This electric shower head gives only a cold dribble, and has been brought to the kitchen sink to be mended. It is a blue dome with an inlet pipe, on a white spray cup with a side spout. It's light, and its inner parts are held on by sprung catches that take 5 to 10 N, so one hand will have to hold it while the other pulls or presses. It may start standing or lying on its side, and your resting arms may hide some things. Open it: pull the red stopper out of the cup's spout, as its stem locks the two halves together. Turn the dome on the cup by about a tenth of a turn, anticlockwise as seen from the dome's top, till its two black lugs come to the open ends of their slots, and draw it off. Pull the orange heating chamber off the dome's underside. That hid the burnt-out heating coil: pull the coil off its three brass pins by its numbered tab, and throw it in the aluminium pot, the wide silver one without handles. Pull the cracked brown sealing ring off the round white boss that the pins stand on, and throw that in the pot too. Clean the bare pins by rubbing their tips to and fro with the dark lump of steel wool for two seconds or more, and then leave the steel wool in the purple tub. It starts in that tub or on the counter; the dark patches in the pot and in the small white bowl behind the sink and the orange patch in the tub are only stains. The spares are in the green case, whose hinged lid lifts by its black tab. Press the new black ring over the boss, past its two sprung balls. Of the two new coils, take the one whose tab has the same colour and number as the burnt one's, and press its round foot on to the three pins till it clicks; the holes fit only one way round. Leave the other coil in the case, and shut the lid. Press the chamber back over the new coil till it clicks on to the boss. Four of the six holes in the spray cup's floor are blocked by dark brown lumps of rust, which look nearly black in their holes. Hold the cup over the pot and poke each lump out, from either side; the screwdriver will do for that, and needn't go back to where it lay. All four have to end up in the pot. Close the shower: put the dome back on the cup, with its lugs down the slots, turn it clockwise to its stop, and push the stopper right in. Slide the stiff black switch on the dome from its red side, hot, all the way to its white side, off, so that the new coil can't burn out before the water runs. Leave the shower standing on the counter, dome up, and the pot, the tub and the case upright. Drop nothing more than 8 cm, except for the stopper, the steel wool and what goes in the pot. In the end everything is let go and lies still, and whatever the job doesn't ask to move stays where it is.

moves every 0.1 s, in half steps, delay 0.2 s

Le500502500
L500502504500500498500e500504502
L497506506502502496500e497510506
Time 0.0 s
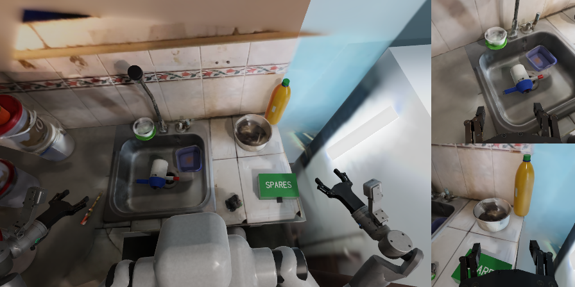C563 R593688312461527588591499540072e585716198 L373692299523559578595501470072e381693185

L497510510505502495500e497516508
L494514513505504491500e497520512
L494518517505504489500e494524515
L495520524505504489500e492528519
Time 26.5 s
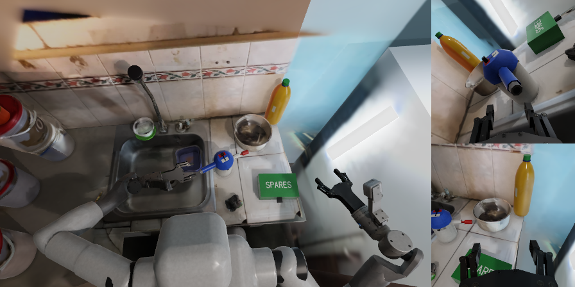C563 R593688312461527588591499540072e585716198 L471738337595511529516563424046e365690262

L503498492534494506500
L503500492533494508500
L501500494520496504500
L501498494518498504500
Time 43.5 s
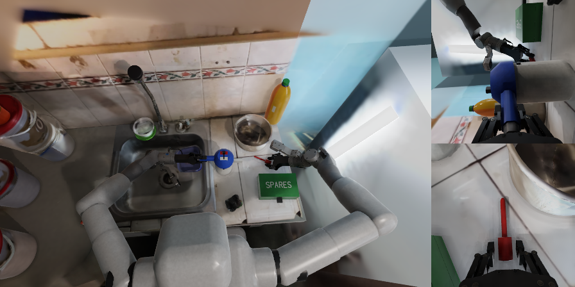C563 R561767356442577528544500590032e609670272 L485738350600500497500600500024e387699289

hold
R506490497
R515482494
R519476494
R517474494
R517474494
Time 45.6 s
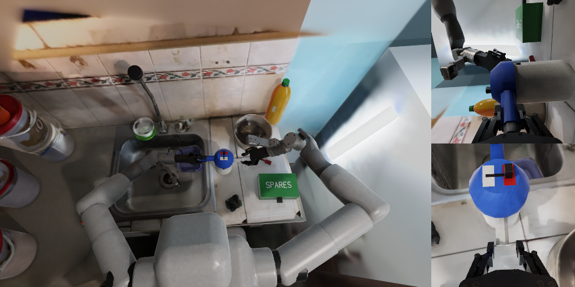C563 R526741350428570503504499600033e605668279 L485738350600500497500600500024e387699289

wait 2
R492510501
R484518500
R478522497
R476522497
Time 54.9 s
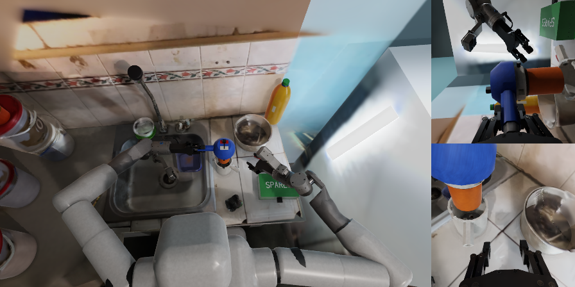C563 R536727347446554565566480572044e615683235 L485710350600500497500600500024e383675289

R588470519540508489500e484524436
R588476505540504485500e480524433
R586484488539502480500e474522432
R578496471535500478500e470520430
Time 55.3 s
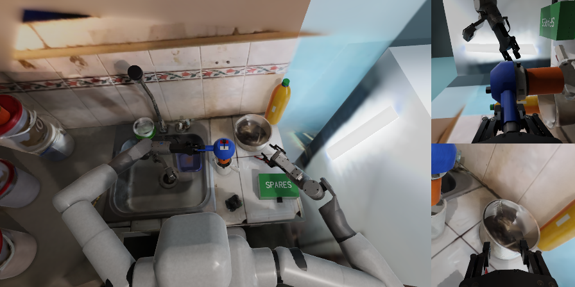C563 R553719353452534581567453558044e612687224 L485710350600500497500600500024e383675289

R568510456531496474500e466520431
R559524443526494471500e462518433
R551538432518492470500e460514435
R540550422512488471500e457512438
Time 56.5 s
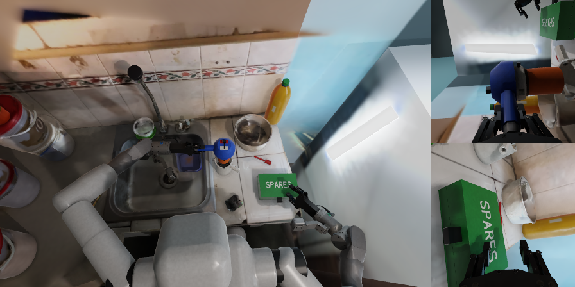C563 R574743311445535576510412547044e589696189 L485710350600500497500600500024e383675289

R500536452493494493500e482500486
R499520472494496497500e489498491
R499508488e496500498
R500502496
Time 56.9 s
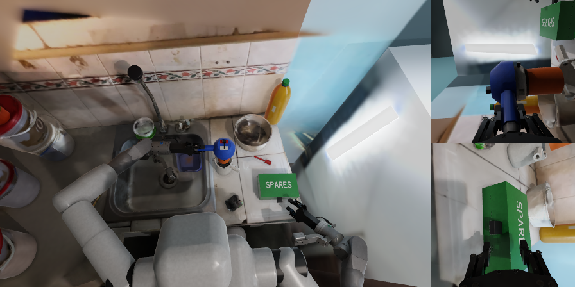C563 R574751299442543570501415552044e584696185 L485710350600500497500600500024e383675289

hold
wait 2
R493506507 L495500495486498500490
R486510516 L489498491471494503490
R486508514 L487502490477496503490
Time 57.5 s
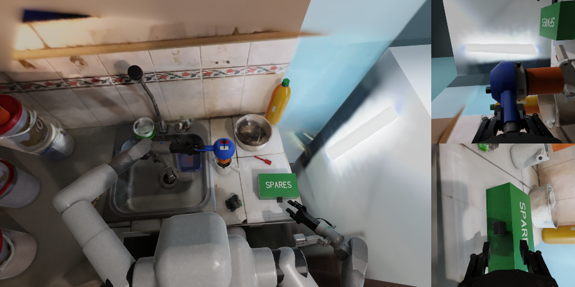C563 R574752298442543569501415553044e583696185 L485710350600500498500600498024e382674289

R484508516 L485502488479498504490
R483510520 L485502488471496505490
R484506516 L487500490477496503490
R484508514 L487502488477496503490
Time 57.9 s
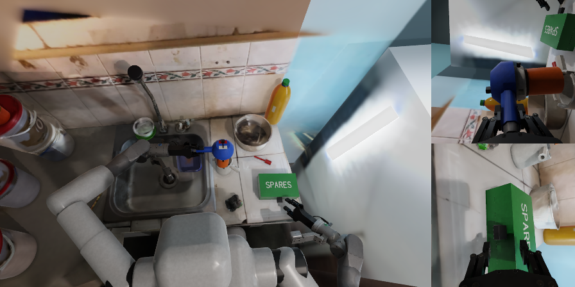C563 R572754301442543569501415553044e584698186 L483709348600501501499598479024e381671287

R484512518 L485504488469496502490
R486506516 L487504488477498503490e482502482
R484506516 L487504488479496504490e478508479
R482510518 L485498488472494499490
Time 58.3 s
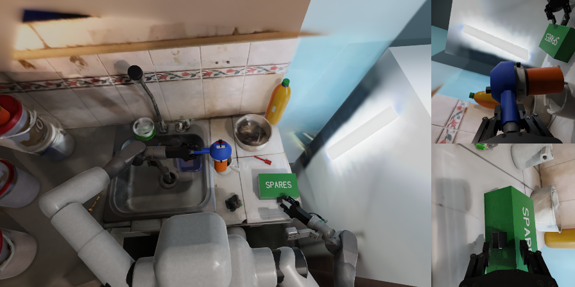C563 R569756305442543569501415553044e585700188 L481710346600504503498592461024e380665285

R484508516 L489500489478496501490
R493490509 L489506489479498504490e486502482
R497478506498500500500 L489504489476496501490e480510479
R500474504496500500500 L487500490476494499490
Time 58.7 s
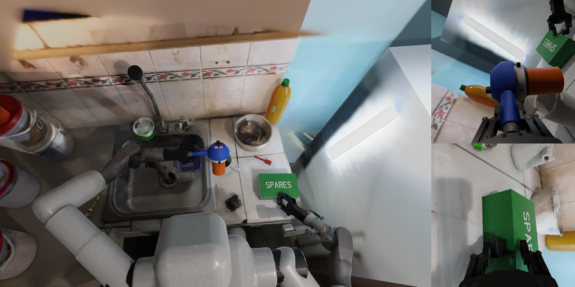C563 R567757308442543569501415553044e586702190 L479710344600505506499584445024e377664281

R500472504496498500495 L489502489478496499490
R499472506494498499495 L487506488476496501490e482506480
R499474506 L487506488476496501490e477516473
R499474508494500499491e509492505 L487500488476494497490
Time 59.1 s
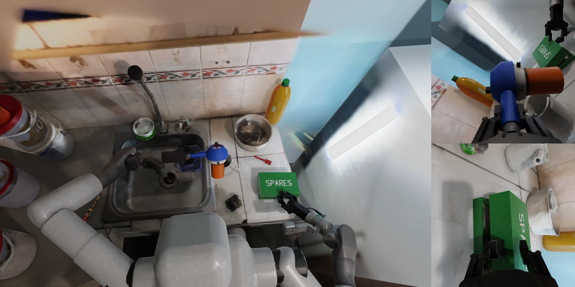C563 R567752309442545568501417556042e588698190 L477710342599507509501573431024e375664278

R499476510490500499491e511496507 L489502489476494499490
R498472514492498499494 L489506489476496499490
R498474516492498499491 L489506489476496499490e477528471
R500478516490500499492 L487506488476494499490e472536464
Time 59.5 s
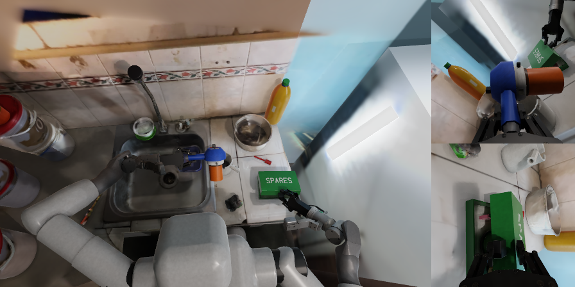C563 R567747310442548565501420560033e591696191 L475711341599508512505559419024e371665274

R500478514490500499494e514506518 L487500490476492497490
R500480516488498499491e514514520 L491502489476494497490
R499474524490500501494 L489504489476494497490
R499476524490500499500 L487508488476494499490e485520474
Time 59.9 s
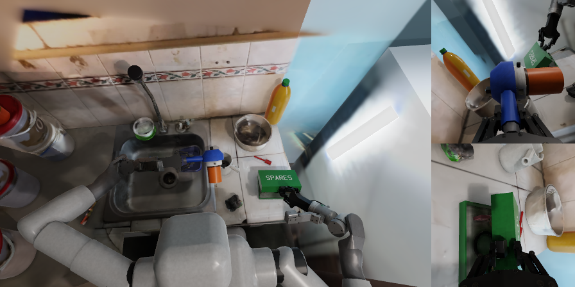C563 R567742313442554561501426567025e595693195 L473713339598510515509543410024e368669269

R499482522488500499500 L487508488476494499490e483524472
R499482522486498498500e528500538 L489504489476494495490
R501484522486498498500e525504539 L491506489478494495490
R503482529486502496500 L489508489476494497490
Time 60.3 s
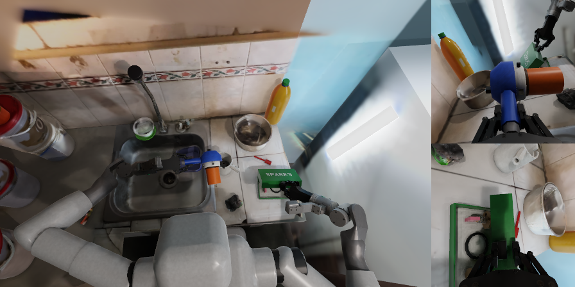C563 R566738317442559556502432573021e600693201 L471714337598512518514526404024e365671264

R501484526483504494500 L488510486474494497490
R499484526483502494500 L489508489476494497490
R501488526483504492500 L489508489476494497490
R501490528483504492500 L489508489476494497490e491516477
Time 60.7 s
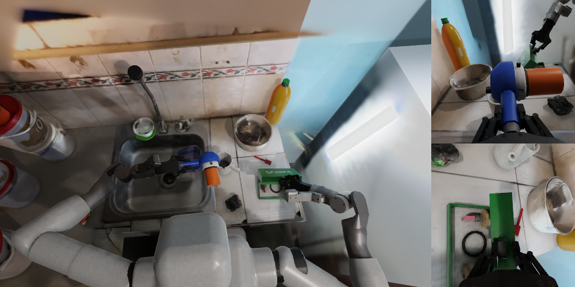C563 R567735322444567549501442581021e606691210 L469716336597513521520508402024e364672261

R499488528487504492500 L489508489478494495490e491518477
R500490530487504490500 L489508489477494493490
R501494528485504490500 L490510487476494495490
R501494528487502492500 L490510487476494497490
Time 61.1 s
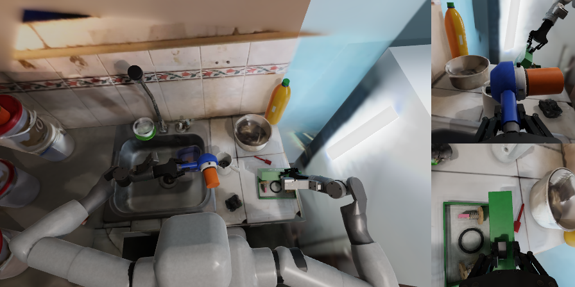C563 R567734327450575543502452588021e611687220 L467718334596515523525490404024e362674257

R500496530489502491506 L489512489476492495490
R500498532491504489506 L489510491476492495490
R498500530491504491505 L489512489476494495490
R501502528493504491508 L491512489478492495490
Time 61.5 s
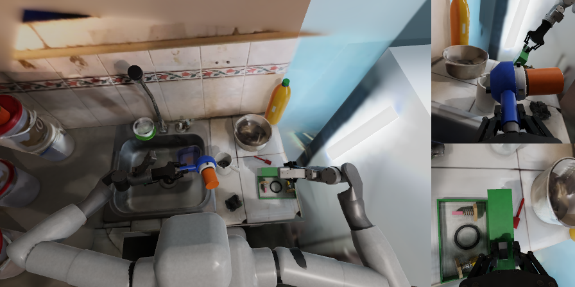C563 R567733333456582536501460592023e614683231 L465720332595517526530472409024e361675254

R503506529495504489508 L489514489476492495490
R501510524495502489505 L489512489476492495490
R501516522495502489508 L489512489477492493490
R501520522495504489507 L491512489477492493490
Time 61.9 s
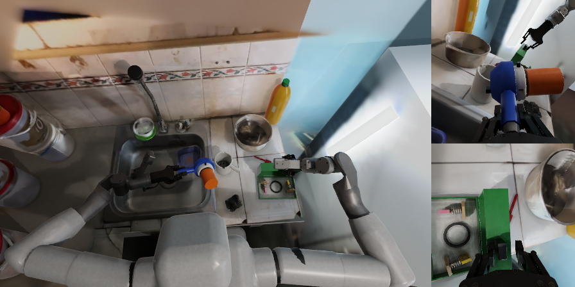C563 R567732339463586535501463593031e615679240 L463723331594519528534456417024e360676251

R502524518493504491506 L491514489476492495490
R506514499493502495500 L490516487477492493490
R510500483492500497500 L488518486475490493490
R510496481494500499500 L489516489477492493490
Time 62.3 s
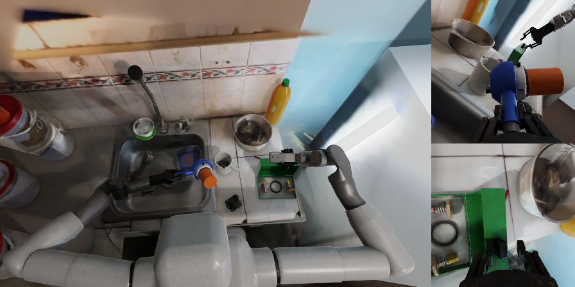C563 R567732345468588536501462593035e615677246 L461726329593520531537441428024e360676248

R511490489 L491514489479494493490
R511482491 L491516489477492493490
R509476495 L489518491479490493490
R504486498 L491516489479492493490
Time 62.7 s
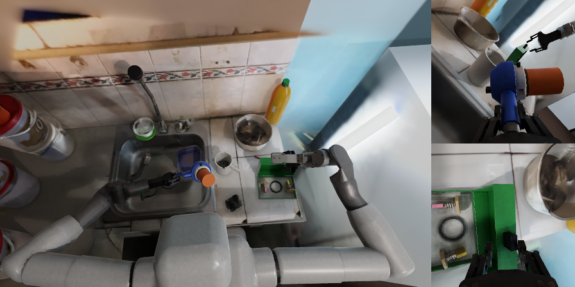C563 R569731342469589533501466594038e616677245 L459729327592522533538428442024e359677245

R502494500 L491516489479492493490
L493514489483492494490
L493510491487494494490
L495510491487496494490
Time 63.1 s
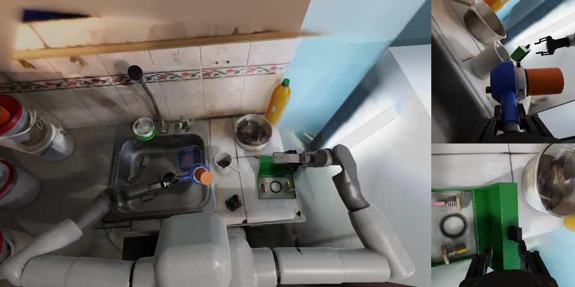C563 R570728341469589533501466594038e616678244 L457733326590524535539419456024e359678243

L495510493487494494490
L493510495489494495490
L495508493489496495490
L495508493490496497490
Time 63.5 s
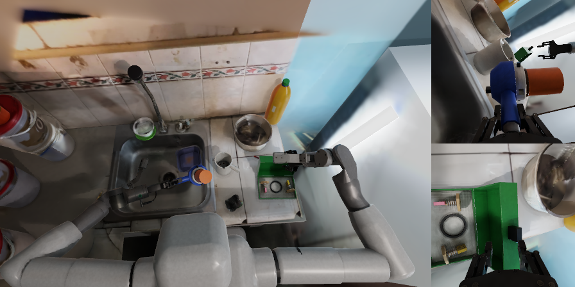C563 R570728341469589533501466594038e616678244 L456735325590525537538414466024e359678242

L495508495490496497490
L497504496493498495490
L498504496494498497490
L496504498494496497490e499510490
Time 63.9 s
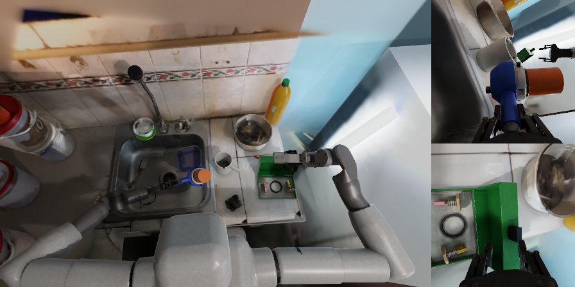C563 R570728341469589533501466594038e616678244 L456737324589525537537411473024e359679241

L497504496495496495490e499510490
L497504496495496495490
L498504498494498497490
L496502498494498497490
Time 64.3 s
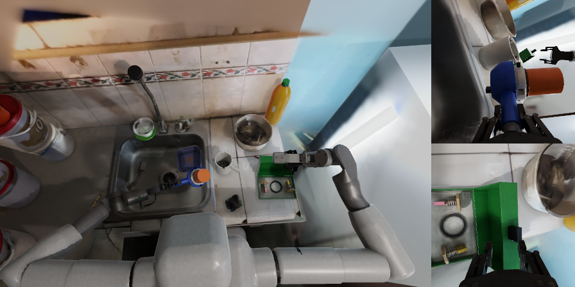C563 R570728341469589533501466594038e616678244 L455738323589526538536409478024e359680240

L496502498495496495490
L496502498495496495490
L496504498494496497490
L497504496492498497490
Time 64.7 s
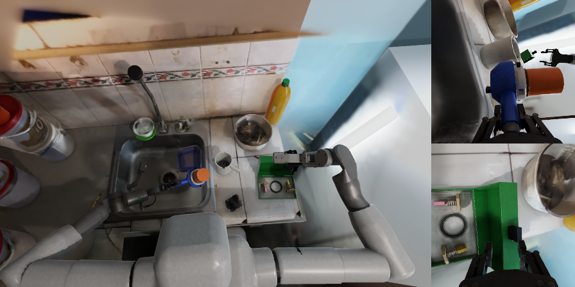C563 R570728341469589533501466594038e616678244 L455739323588526539535408483024e359680240

L497504496494498497490
hold
hold
hold
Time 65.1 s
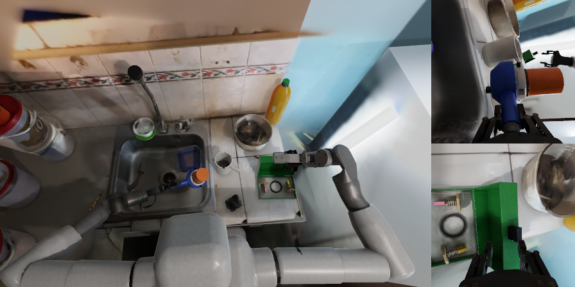C563 R570728341469589533501466594038e616678244 L454740322588527539534407487024e359680239

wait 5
Re500500502
Re500502500
R502500500502498500500e500504498
Re501506494
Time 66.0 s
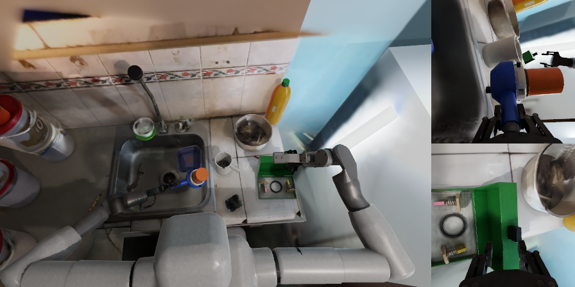C563 R570728341469589533501465594038e616678244 L454740322588526539534407487024e359680239

R504500500504498500500e499508492
R504498500506496503500e499512490
R502500500506496503500e499516488
R500498502507496505500e499520490
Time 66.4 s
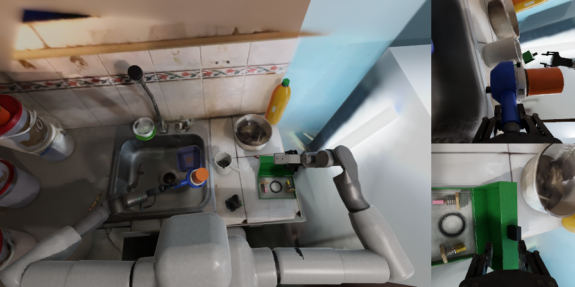C563 R570728341468588534500464593038e616679243 L454740322588526539534407487024e359680239

R496498503507494505500e499524490
R492498503509492505500e497528492
R483498504509490507500e497530494
R477498505511490509500e496534498
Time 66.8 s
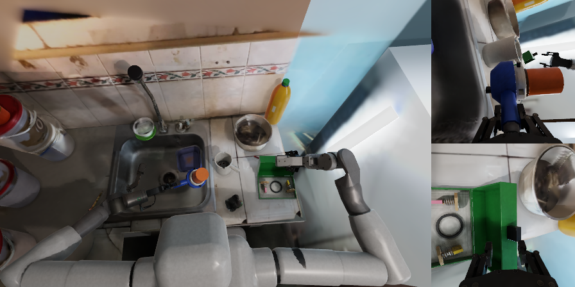C563 R570728341464586537498460591038e615683241 L454740322588526539534407487024e359680239

R471498509511488509500e494538501
R461496509513484510500e493542507
R450494512515480512500e492544513
R440492513515478512500e489544521
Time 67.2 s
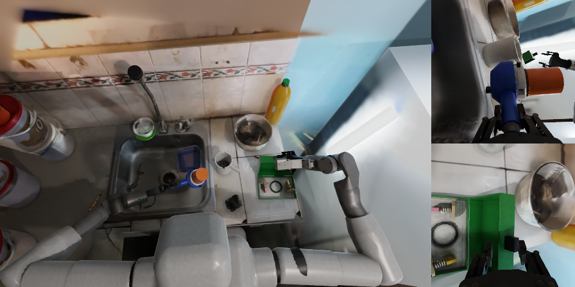C563 R566728342457581540493453588038e614689240 L454740322588526539534407487024e359680239

R432488514515476512500e488544529
R422482515517474510500e486542537
R412478516519470510500e485542542
R400472512519466510500e482538552
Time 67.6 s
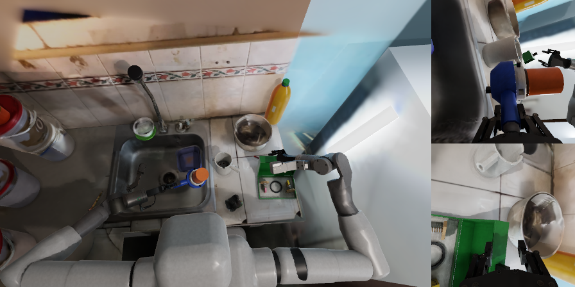C563 R554727344445573539484444581038e612698244 L454740322588526539534407487024e359680239

R394468509521464509500e479532558
R389464505524462505500e478526564
R385460498524460503500e476518570
R382456492524456501500e475510576
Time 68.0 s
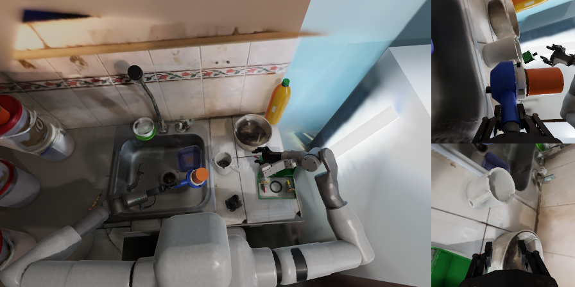C563 R535723346432565534470433568038e609705254 L454740322588526539534407487024e359680239

R383454484526456499500e472500579
R388456478527456495500e472490579
R391460471527454491500e470480581
R397462465529454489500e470470581
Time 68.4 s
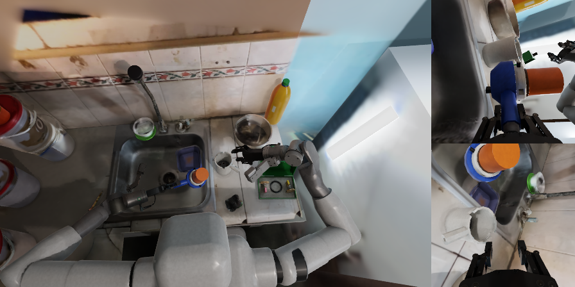C563 R512715343423560523454424545038e604707268 L454740322588526539534407487024e359680239

R406468462530454485500e471460575
R416476458528456481500e469452573
R428482459529458479500e470444567
R440490461529460477500e471438561
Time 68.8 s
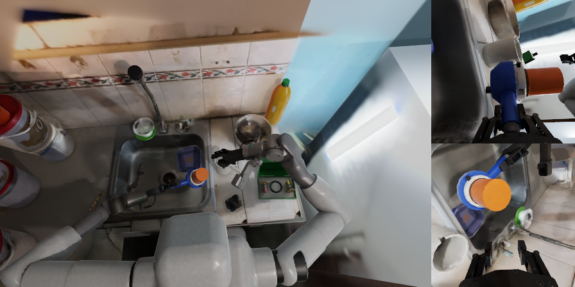C563 R493709336423563510438422513038e598701282 L454740322588526539534407487024e359680239

R450496462529462475500e471432553
R462502465527464473500e472428547
R473506471527466473500e473426539
R484508480525470473500e476426531
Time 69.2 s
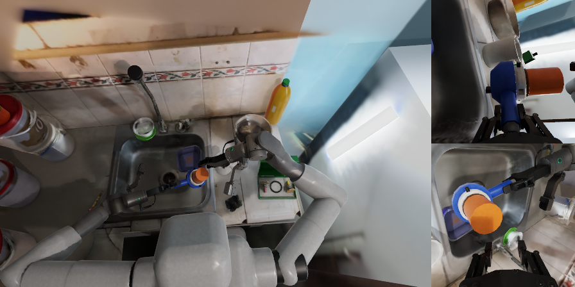C563 R482708328432573503428433481038e592690294 L454740322588526539534407487024e359680239

R496510485523474473500e477428523
R503512492523478473500e478430517
R508514497523480473500e480432512
R512512499519484474500e481436508
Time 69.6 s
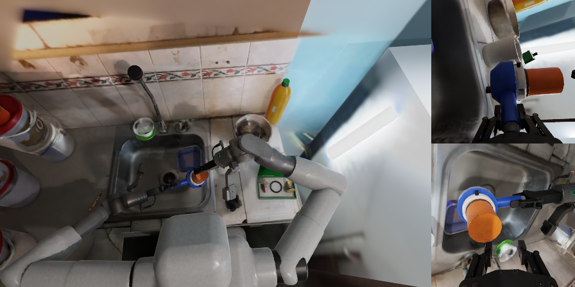C563 R479710324445583503424451457038e587677299 L454740322588526539534407487024e359680239

R516510502517486476500e483442504
R517508506517488478500e486450500
R517506508514490482500e488456499
R515506508510494485500e490464497
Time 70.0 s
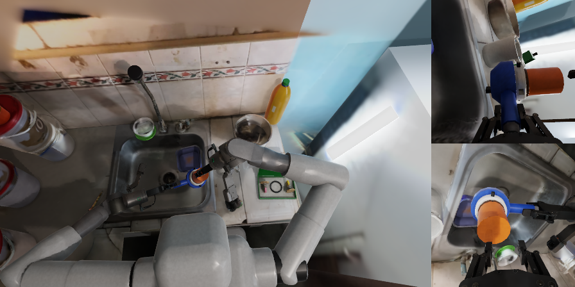C563 R481712324458590509423469444038e584666301 L454740322588526539534407487024e359680239

R513504508507496489500e494472497
R509502505505496493500e496482498
R507500505505498495500e498488498
R505502505
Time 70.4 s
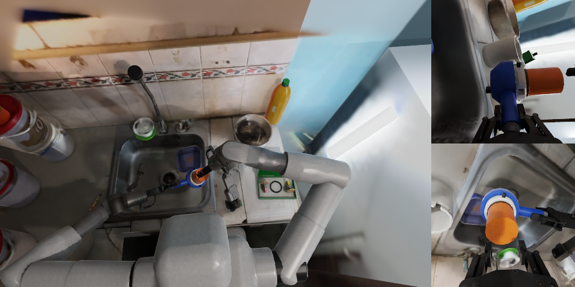C563 R483713324464593512424479439038e583661301 L454740322588526539534407487024e359680239

R506502503
R506502503
R506502503
hold
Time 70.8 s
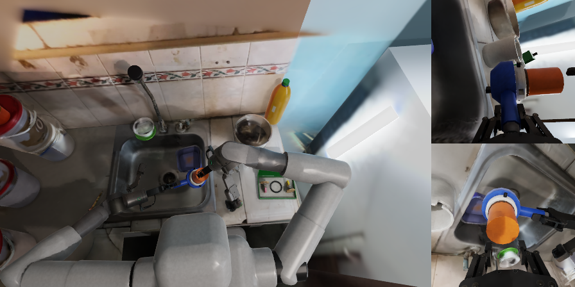C563 R483713325465593513424480439038e582660301 L454740322588526539534407487024e359680239

hold
hold
hold
R496512500500500500533
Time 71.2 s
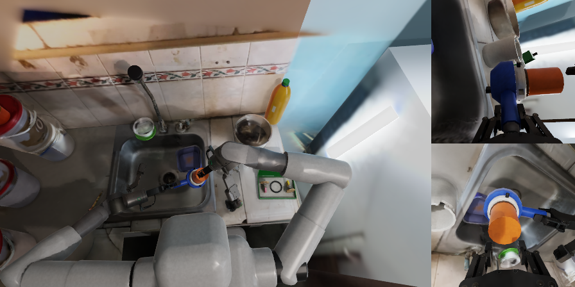C563 R483713325466593513423481439038e582660301 L454740322588526539534407487024e359680239

R492522501500502500533
R492524497498502500522e496488500
R492526497498500500505e496482498
R494524503
